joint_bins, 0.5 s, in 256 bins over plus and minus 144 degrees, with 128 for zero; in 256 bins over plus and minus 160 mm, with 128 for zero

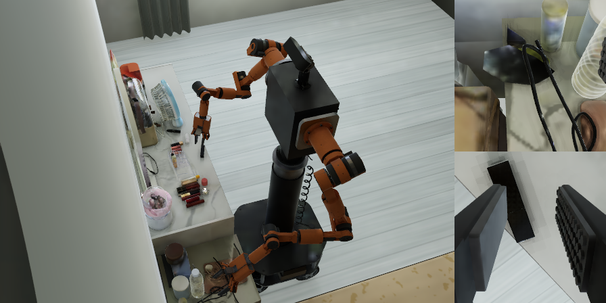R joints 111 -63 -99 -105 29 112 -37, 338 -381 98, 14 -2 -99, 79 -60 12, 28. L joints -67 -89 105 -116 20 48 -19, 464 401 63, 73 3 -68, 1 -100 -3, 72. Torso joints 52. Base. Camera 647 1170 1839, -19 -63 -76, -96 29 0

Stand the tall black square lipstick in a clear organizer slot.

135 127 118 139 129 128 116 109 128 128 128 128 128 128 128 253 128 128 128 128
